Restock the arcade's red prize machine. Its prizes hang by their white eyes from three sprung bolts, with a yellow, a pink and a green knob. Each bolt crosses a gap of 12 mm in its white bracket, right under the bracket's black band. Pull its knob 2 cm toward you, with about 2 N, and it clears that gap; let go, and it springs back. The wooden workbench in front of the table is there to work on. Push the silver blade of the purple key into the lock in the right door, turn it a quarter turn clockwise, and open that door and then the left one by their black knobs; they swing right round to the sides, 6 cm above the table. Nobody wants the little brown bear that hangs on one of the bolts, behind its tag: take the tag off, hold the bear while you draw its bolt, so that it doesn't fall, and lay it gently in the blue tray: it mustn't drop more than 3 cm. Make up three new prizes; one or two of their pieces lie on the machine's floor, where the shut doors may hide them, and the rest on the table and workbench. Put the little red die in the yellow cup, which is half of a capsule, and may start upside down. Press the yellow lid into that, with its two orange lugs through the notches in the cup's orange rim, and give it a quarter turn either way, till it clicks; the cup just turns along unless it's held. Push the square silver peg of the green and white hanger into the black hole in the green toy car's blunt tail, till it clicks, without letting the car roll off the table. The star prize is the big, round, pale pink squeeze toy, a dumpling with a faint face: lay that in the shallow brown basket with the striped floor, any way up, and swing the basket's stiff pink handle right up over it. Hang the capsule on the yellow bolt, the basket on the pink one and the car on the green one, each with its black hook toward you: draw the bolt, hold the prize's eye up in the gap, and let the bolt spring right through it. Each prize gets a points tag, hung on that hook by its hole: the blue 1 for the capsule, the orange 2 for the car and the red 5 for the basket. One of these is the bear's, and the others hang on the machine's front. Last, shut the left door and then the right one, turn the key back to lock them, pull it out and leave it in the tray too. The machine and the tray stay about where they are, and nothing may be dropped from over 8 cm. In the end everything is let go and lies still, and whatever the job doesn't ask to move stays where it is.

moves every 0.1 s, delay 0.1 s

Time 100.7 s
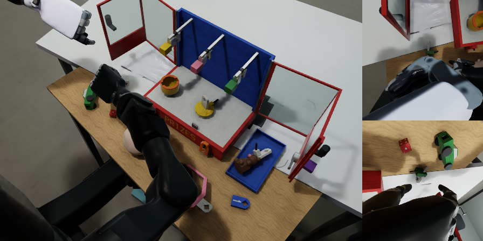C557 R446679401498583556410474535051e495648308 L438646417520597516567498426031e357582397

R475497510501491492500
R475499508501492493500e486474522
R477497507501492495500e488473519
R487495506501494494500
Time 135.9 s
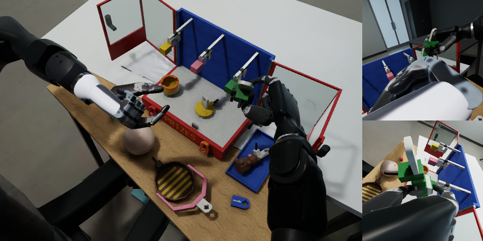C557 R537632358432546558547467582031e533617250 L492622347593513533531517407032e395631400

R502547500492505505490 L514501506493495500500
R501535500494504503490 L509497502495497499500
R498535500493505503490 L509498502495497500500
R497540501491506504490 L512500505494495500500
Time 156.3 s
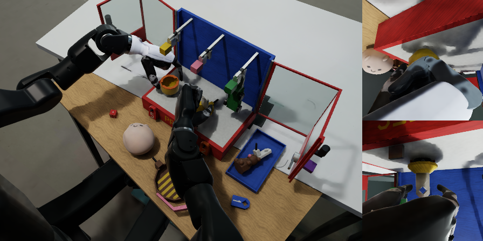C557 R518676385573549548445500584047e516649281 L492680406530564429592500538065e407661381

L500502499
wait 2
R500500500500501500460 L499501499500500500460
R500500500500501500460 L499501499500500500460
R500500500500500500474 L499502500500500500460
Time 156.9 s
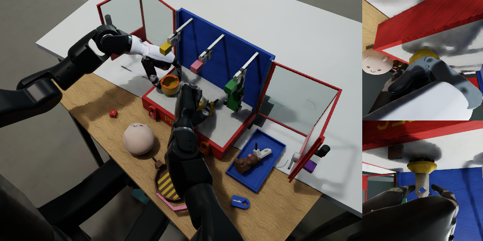C557 R518676385573549548445499583027e516650281 L492680406530564429592500538055e407661381

R500500499500500500480 L499501500500500500460
R500500499500501500480 L499501500500500500460
R500500500500500500480
hold
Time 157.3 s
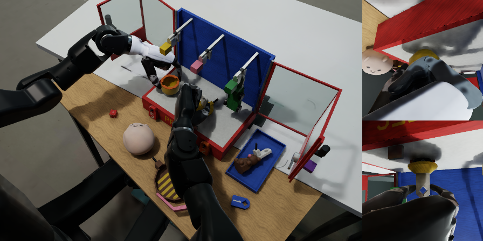C557 R518676385573549548445500584025e516649281 L492680406530564429592499538055e407661381

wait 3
R500489497 L500492500
R501477493500499501490 L500485500
R505480480500496503490 L495482501500498499490
R511488469501495503490 L490481504501496498490
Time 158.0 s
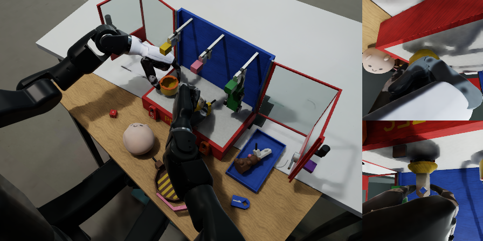C557 R516673383570552549443499582025e518648278 L491679405529564429592501538055e406662381

R515497461500495503490 L486483505501495497490
R518502459499497502490 L479493506501494498490
R520502459500498500490 L475500506501494499490e471510504
R520501460501498499490 L473503507500493499490e469510504
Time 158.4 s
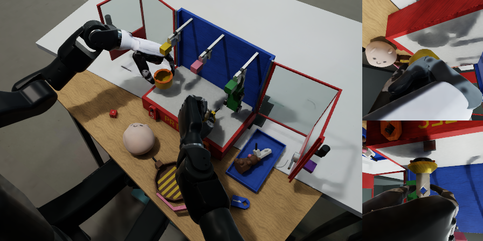C557 R519670370564553556436496577025e524644264 L486674406535563431590497544055e401664382

R520501460 L471504509501493499490
R521501460500500499490 L472505507501493499490
R520501461500499499490 L473505506501494499490
R520502461501499498490e499498458 L474507504501494499490
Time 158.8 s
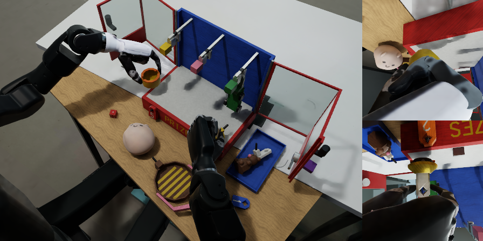C557 R525671356562552558434495575025e527642249 L476675407542563435586496551055e391669382

R520503461e497499458 L474510503500493500490
R518508459499500500490 L475512502500492500490
R516509459 L476514501500492500490
R517506459500501498490 L477515500500493501490
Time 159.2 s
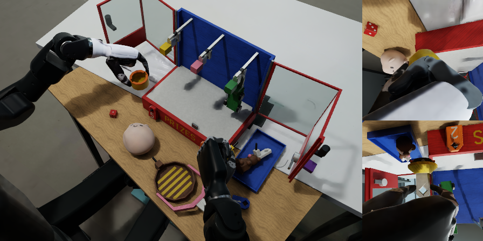C557 R530672342561551561432495573025e526641235 L467679408548563439581495559055e383674378

R516506460e491497463 L478516500500493501490
R515508459499500499490e489498464 L482513501499494501490e494514483
R514510459 L487511502498494502490e502512485
R514512458 L493509499497495502490
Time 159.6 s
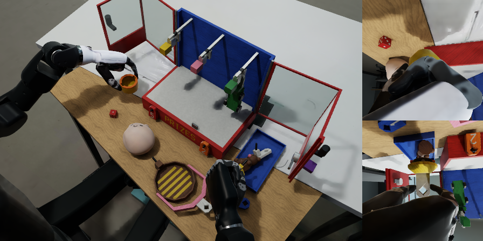C557 R535673329561549563430495571025e523639222 L459685410552565444575498566055e378678374

R514509458498501499490 L498509497498498501490
R514508459e487496470 L500510499
R515508459e485499470 L501511500e506507489
R512513458498501499490 L501512500e507508489
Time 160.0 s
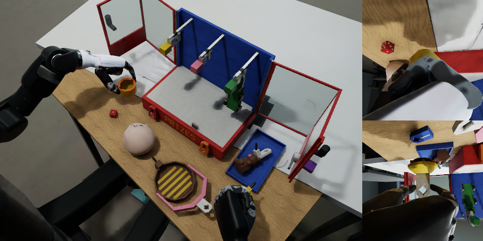C557 R539675315561548563430496571025e519636212 L457688409552565444573500568055e378681371

R509517457497501499490 L502511499
R510514461497502499490 L502509499
R508508475e488504484 L501504501
R505512485e487515490 L501504501
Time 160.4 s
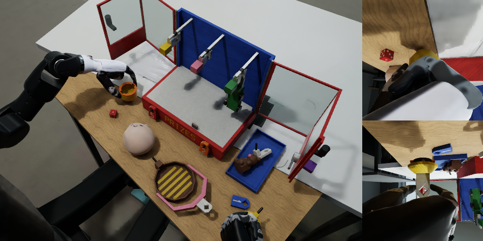C557 R542680300562549561430499571025e515635204 L458693408552564444573500568055e379683368

R502519489 L501504502
R500521491 L501504501e506504494
R500517495 L501503501e507504493
R500513499e490519500 L502502500
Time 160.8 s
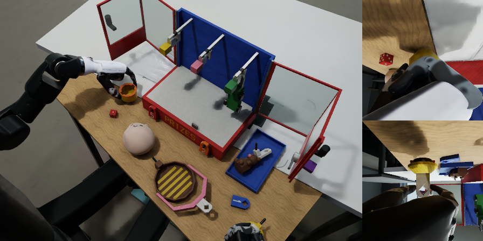C557 R543685296563549560431500572025e512639202 L457695409552565444573500568055e379684366

R499510501e489520500 L502503500
R499510500 L501502501
R498509499 L500502501
R500506500
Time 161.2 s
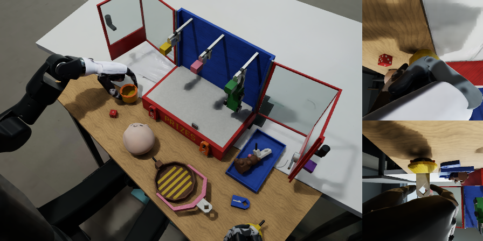C557 R543689296563549561431500572025e509645202 L458695409552564444573499568055e380684365

R500506501
R500507501e492515501
R500505501e491515501
R500503500
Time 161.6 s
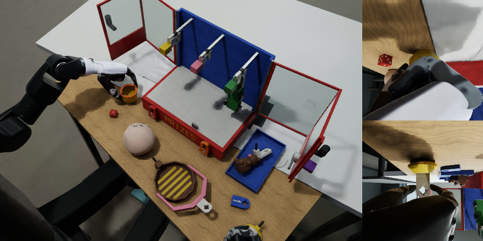C557 R544691296563549561430500572025e508648202 L458695409553564444573499568055e380684365

R499503500
R499502500
R499502500
R499502500
R499502500
hold
R500501500500500500523 L500501500500500500520
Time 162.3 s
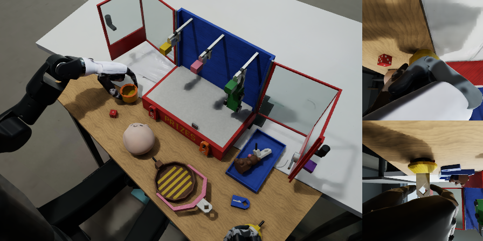C557 R544691297563548561431499572025e507650202 L458695409553564444573499568055e380684365

R500501500500500500523 L500501500500500500520
R500501499500500500513 L500501500500500500511
R500499500500500500505 L502496499501500499505
L503494500
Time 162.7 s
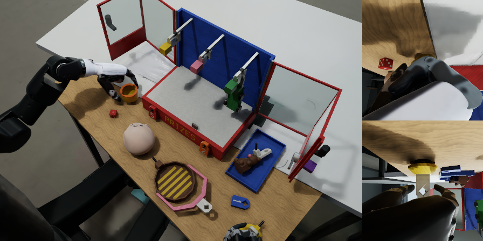C557 R544691296563549561431500572037e506650202 L457697409553564444572501569064e380685365

L502495500
L502497500
L501498500
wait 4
R495489496 L499496501
R492481492 L498492502
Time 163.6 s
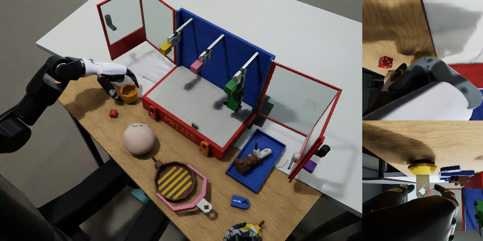C557 R543691297563549561431499572038e506649202 L457696409553564444572500569065e380685365

R493480489 L496491503
R488479500498501504500 L494485506
R482477511498502509500 L493478510
R486482511500500505500e501494498 L495483509
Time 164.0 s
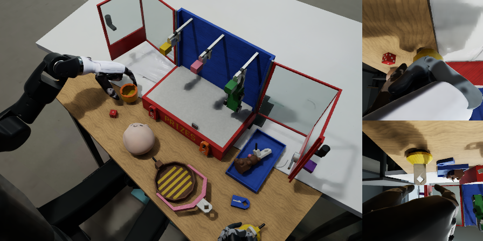C557 R538684296561553559432496573038e506644198 L456693409552564443573502569065e380684366

R496491504 L498491506
R502498500 L499497502
hold
hold
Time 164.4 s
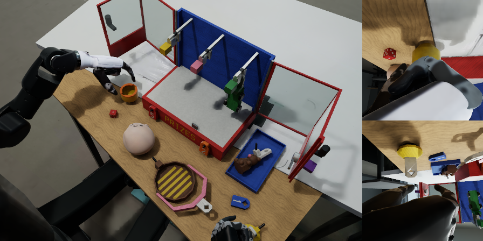C557 R536680298559554560432494573038e507642197 L455690411553564444572501569065e379683368

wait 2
R494501513499502504487 L498495501
R487502527498503508487 L497491501501500499500
R480499537499502510495 L497487501502500498500
R485497528501501506500 L498492501
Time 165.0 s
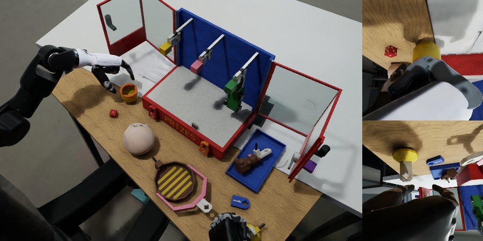C557 R534682302558561554436493577033e508645200 L454688411553564444573500569065e379682369

R485498528500501506500 L499495495501500497500
R482503531497504509500 L499495488502501495500
R477501537498504509500 L498495484503501494500
R482497528501501506500e511505523 L498502487501500497500
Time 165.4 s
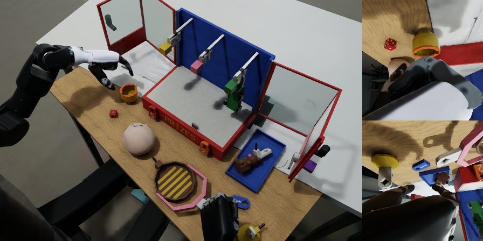C557 R529684312554569547442490581032e510650207 L454683410556563447573493568065e378683368

R480498527499502507500e513502525 L495503490498499496500
R481500529495505508500 L492500491497498494500
R476496534497504508500 L489500492497498494500
R470497535497503509500 L488501495497498494500
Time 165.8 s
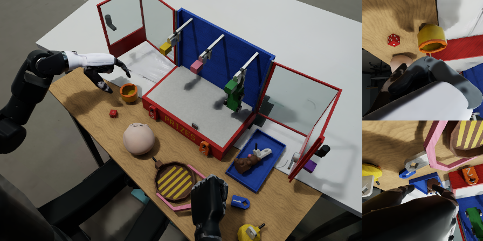C557 R523686322549578539450488586032e513654218 L453682406561558446571488569065e376685364

R468499534495504510500e508512544 L486500498497497494500
R470497531496503509500e508508543 L487500499497497495500
R470495530496503509500 L488500500497497495500
R468497529495505510500 L488499500497497495500
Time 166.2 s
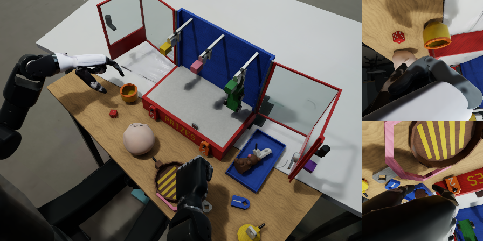C557 R513687332541587528459491591032e515659232 L448680406568551446568485572065e373687360

R468499527496504509500 L489500500497497496500
R468498525497503509500 L492501499497498497500
R472500521496504509500 L495501499498498498500
R474500519496503508500 L496501499
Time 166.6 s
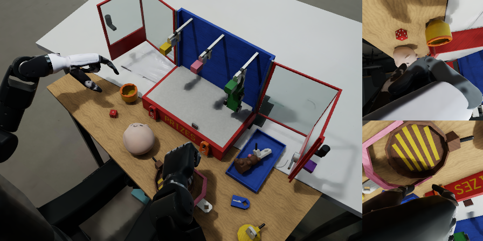C557 R504688339532593517468494595032e514664247 L445679406572545447565484574065e371688358

R478499516497502506500 L497501499498498499500
R486499511499501504500 L498502499
R488500508499501503500 L499502498
R489502506498502503500 L500502498
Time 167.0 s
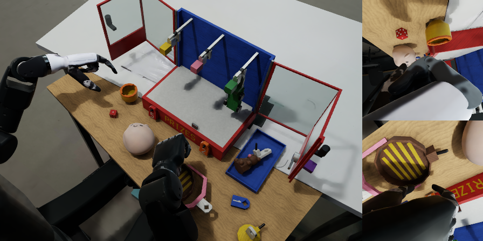C557 R497688344526596512472496596032e511666256 L444678406573544448563485576065e370689358

R489501506498501503500e500497514 L500502499
R490500506498501503500e501496513 L500502499
R493500506498501502500 L499502499
R492500506498501503500
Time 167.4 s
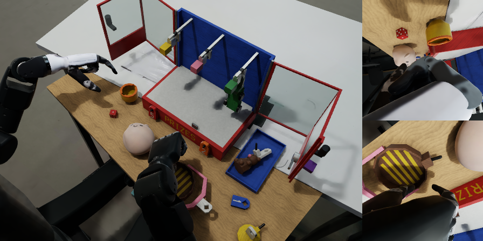C557 R494689345523597508474498597032e511666260 L444679406573543448563485576065e370689357

R490501505498501503500
R493500504
R496500502
hold
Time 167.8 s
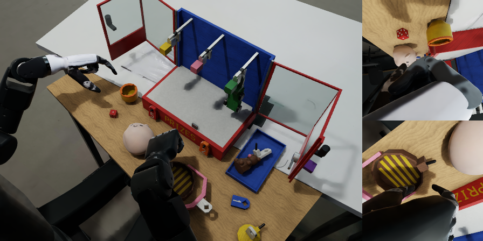C557 R492689347521598506475499597032e510667263 L444679406573543448563485576065e370689357

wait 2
R500509501
R501515501
R500515500
R499514499
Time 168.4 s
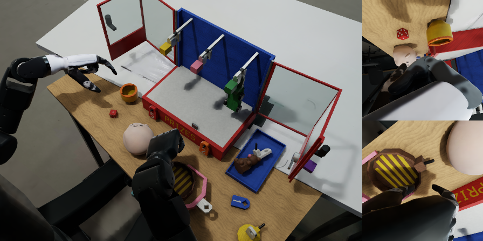C557 R493691348521598507476498597032e509667263 L444679406573543448563485576065e370689357

R499512499
R499511500
R499510500
R499506500
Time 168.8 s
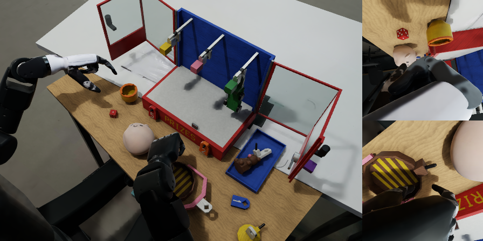C557 R493695348521598506476499597032e508669261 L444679406573543448563485576065e370689357

R499505500
R500507500
R500508500
R499505499
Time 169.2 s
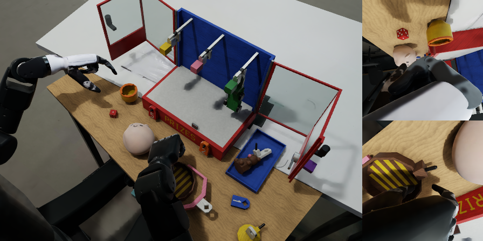C557 R493698348521598506476499597032e508669261 L444679406573543448563485576065e370689357

R499502500
hold
hold
hold
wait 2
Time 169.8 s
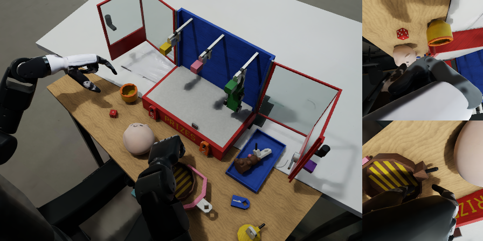C557 R493698348520598506476499597032e507670260 L444679406573543448563485576065e370689357

R499500500500499500471
R500500500500499500471
R500500500500500500494
hold
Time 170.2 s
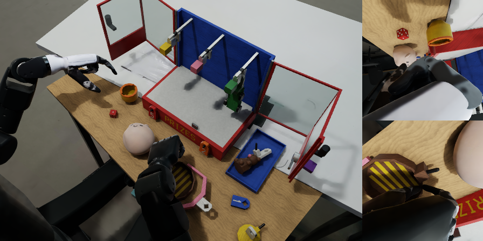C557 R493698348521598507475499597002e507670260 L444679406573543448563485576065e370689357

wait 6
R499495500500498500500
R499491499
R497491498500491500500
R495492497501486500500
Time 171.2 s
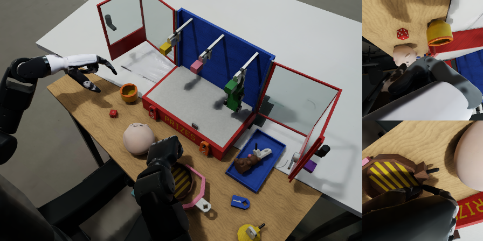C557 R491698347519598506471499596002e508669260 L444679406573543448563485576065e370689357

R498493496501484499500
R498496494500482498500
R500497494500481498500
R501498493500482498500
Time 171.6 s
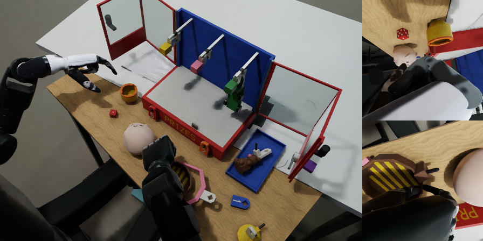C557 R487696345516598512448498585002e514663257 L444679406573543448563485576065e370689357

R502498493501483498500e523468497
R500498493500482499500e524464499
R505497492500482497500
R506495494501482498500
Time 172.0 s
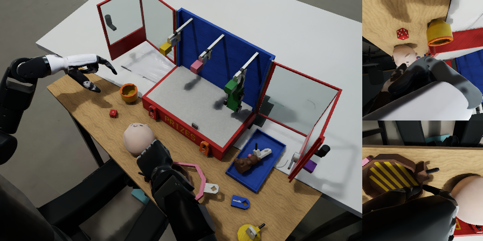C557 R484697342512598516426498568002e521653256 L444679406573543448563485576066e370689357

R503497493500482499500e518462508
R503498493500482498500e520451515
R507494494501482496500
R508493496502483496500
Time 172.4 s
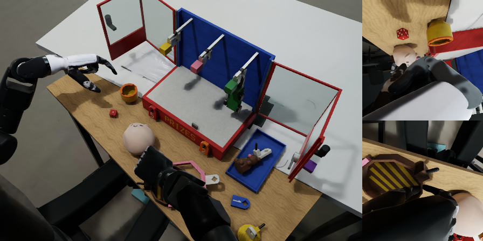C557 R482698337506598518411497545002e526641259 L444679406573543448563485576066e370689357

R507493500501490497500
R506496501501493498500e504475514
R503499500501492499500e502480513
R504502500501494498500
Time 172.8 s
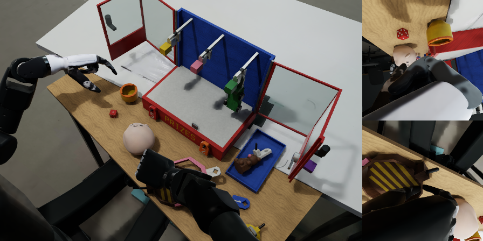C557 R482698335504598520405498531002e529630264 L444679406573543448563485576066e370689357

R503503503501497499500
R500505501501497500500
R499505500e500488512
R499502500e500487511
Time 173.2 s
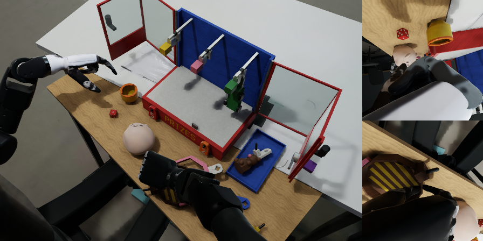C557 R484699335504598522404498526002e529628266 L444679406573543448563485576066e370689357

hold
hold
hold
hold
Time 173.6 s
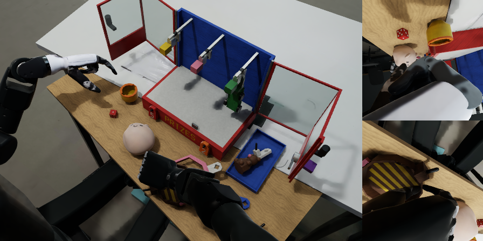C557 R484699336505598522403499525002e529625269 L444679406573543448563485576066e370689357

R500501500499500499524
R500501500500500499524
R499500500500500500513
hold
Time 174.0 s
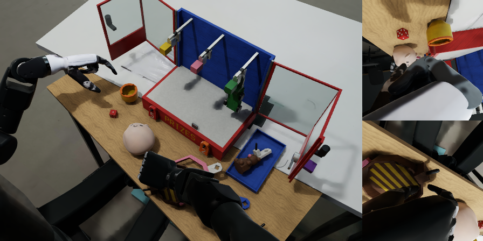C557 R484699336506598521403500526017e529625269 L444679406573543448563485576066e370689357

hold
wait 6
R500491499500500500534 L505501497503504502487
R500482498500500500534 L509501494506508504487
R501472498500500500516 L515501491508511506494
